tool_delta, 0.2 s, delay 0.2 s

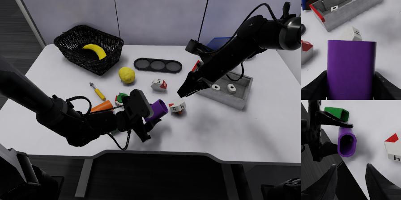R 96 378 339, -66 74 -12, 55 58 60, 35. L 3 464 322, 69 48 54, 46 28 -84, 50. Camera 536, -1 77 63, 100 1 0

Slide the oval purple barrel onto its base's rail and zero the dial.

R502493516505503504501 L504490498505504503459
